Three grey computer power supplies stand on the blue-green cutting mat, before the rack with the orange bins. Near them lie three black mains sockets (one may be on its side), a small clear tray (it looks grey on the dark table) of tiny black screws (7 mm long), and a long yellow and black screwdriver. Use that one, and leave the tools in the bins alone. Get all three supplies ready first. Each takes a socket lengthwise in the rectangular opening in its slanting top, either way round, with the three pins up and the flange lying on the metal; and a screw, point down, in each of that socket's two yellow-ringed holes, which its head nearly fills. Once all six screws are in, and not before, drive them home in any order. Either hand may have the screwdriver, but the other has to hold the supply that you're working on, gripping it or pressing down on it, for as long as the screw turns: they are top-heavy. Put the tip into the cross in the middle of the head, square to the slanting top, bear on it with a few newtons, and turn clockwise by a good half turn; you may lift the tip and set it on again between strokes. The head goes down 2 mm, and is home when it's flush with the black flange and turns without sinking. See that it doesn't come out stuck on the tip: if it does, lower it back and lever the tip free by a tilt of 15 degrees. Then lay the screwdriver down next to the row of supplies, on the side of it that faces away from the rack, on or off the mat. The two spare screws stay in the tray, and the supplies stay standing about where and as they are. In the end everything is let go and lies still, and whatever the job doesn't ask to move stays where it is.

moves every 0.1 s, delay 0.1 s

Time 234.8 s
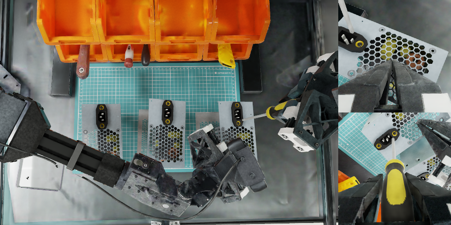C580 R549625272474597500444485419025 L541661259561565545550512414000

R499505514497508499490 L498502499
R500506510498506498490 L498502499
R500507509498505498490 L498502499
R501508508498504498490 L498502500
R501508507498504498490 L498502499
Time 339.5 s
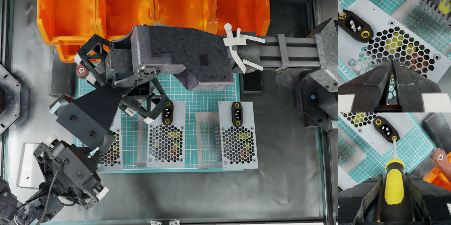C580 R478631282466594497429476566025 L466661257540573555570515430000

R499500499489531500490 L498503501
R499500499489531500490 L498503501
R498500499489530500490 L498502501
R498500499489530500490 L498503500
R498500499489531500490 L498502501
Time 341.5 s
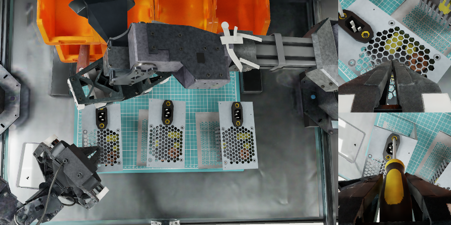C580 R479631279466594497590533527025 L466661257540573555570515430000

R500500501490530500490 L498503500
R500500501490530500490 L498503501
R501501501489531500490 L498503501
R500500501489531500490 L498503501
R501500501494519500490 L498503501
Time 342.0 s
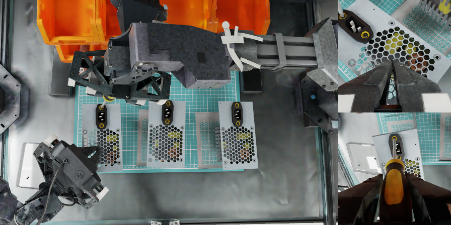C580 R478631279466594497592533480025 L466661257540573555570515430000

R501501501498508500490 L498503501
L498503501
L498503501
L498503501
L498503501
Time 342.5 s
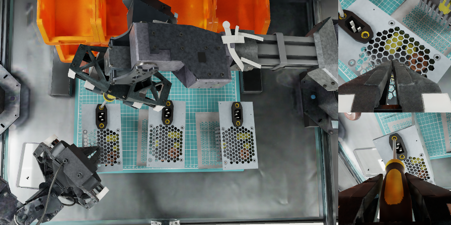C580 R478631279466594497590532469025 L466661257540573555570515430000

L498503501
L498503501
R501497501 L498503501
R502492501 L498503501
R504487501 L498503501
R505482501 L498503500
R503484501 L498503501
R501488500 L498503501
R500492500 L498503501
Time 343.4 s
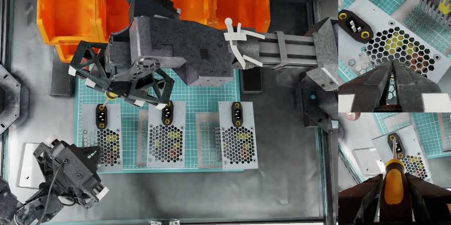C580 R479629279468595497590530469025 L466661257540573555570515430000

R500493500 L498503501
R500492500 L498503501
R500492500 L498503501
R500493499 L498502501
R500493499 L498503501
R501494499 L498503501
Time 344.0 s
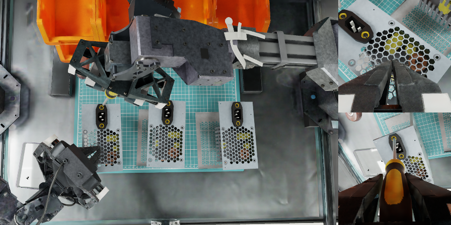C580 R479628280467594498590531468025 L466661257540573555570515430000

R501495498 L498502501
R501496498 L498503501
R501496499 L498503501
R501497499 L498503501
R501497499 L498503501
L498503501
L498503501
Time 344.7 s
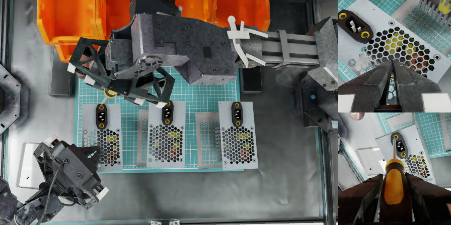C580 R479627280466594498589532468025 L466661257540573555570515430000

L498503501
L498503501
L498502501
L498503501
L498502501
L498503501
R509486493502499499490 L498488501
R517471486503499499490 L498473501499500500500
R523476476509495499490 L489464502493503499500
R525489471514492499490 L483459503488507497500
R519499477513493498490 L484468503489506497500
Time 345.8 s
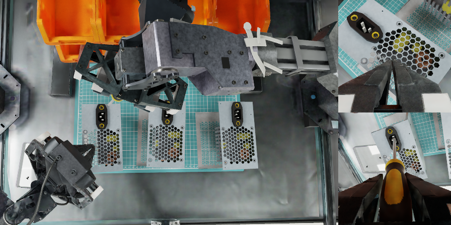C580 R485620275467594503590533472025 L463655258539576552569514429000

R519506478515492498490 L479474505488507497500
R521510481518491497490 L473477504486510497500
R524509481520488498490 L468476505483512496540
R526508478521486499490 L467479506483512496540
R525507480520485500490 L468483506484513496540
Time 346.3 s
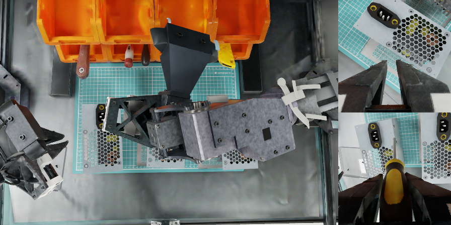C580 R495622265467592521593535494025 L451645261547583531560496420019

R523507483520485500490 L468486505485513495527
R521506484519484501490 L480491503490509496514
R519505485519484501490 L492496499495505498505
R518504485518483502490 L500499498
R517504485518483502490 L501499498
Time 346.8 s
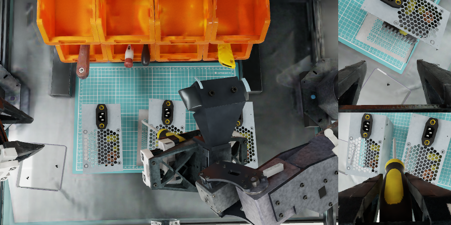C580 R505623257457583536590536525025 L441641263553584511550480416055

R516503483517482502490 L502498498
R515503483517481502490 L502498498
R514503483517481501490 L502498498
R513503483517481502490 L502498499
R512504482516481502490 L501498499
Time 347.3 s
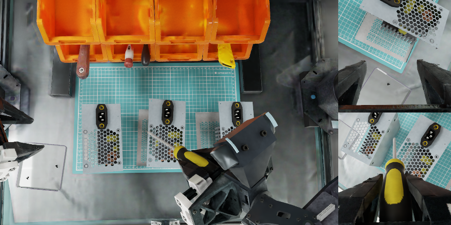C580 R514623249442572539576529558025 L441641263553584511549480415055

R512504480516480502490 L501498499
R511505480516480502490 L501498500
R511507480516480502490 L501498500
R511511479516481503490 L501498500
R510515478516481503490
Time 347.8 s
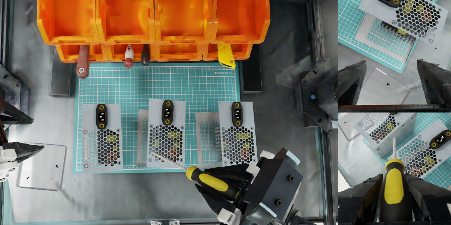C580 R520624241429562533554518582025 L442641262554584510548479415055

R509525476516481503490
R507532475516482504490
R504527481512487503490
R501531485509491502490
R498540487507494501490
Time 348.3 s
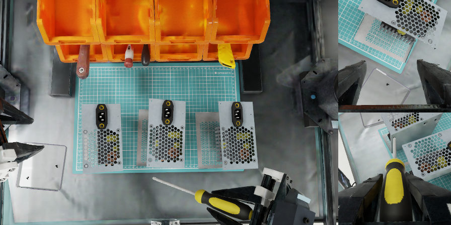C580 R523631233419554525534508594025 L442641262554584510548479415055

R497549487508494500490
R498540489507495500490
R499541491506496499490
R499546493505497499490
R499552493505497498490
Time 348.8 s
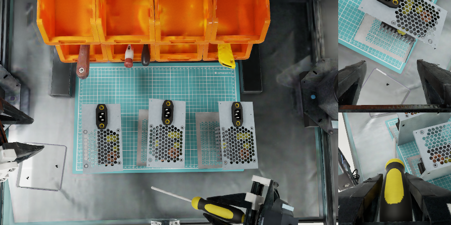C580 R523646229417552521527505596025 L442641262554584510548479415055

R500541495505497498490
R499542497505498498490
R497546498505498499490
R497548499505498498490
R493549500505498498490
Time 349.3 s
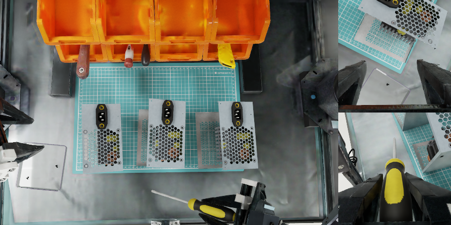C580 R522659227417552519524504597025 L442641262554584510548479415055

R488550502504499499490
R490538504504500499490
R492535507504501499490
R495538506504500499490
R497543506504500499490
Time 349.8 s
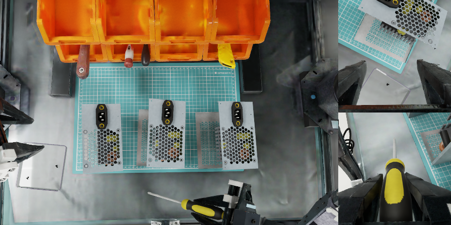C580 R519674225417553517522504597025 L442641262554584510548479415055

R498543507504501499490
R499541507505501499490
R499538507505500499490
R499530508504500499490
R500528508504501498490
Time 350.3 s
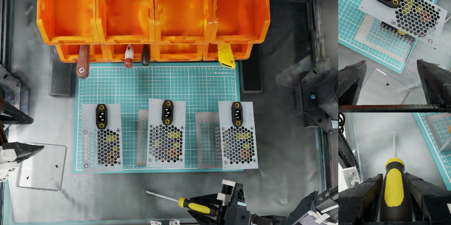C580 R519685225416552517522503598025 L442641262554584510548479415055

R501528509504501498490
R501527510504501498490
R501525509503501498490
R501522510503502498490
R501523510504502498490
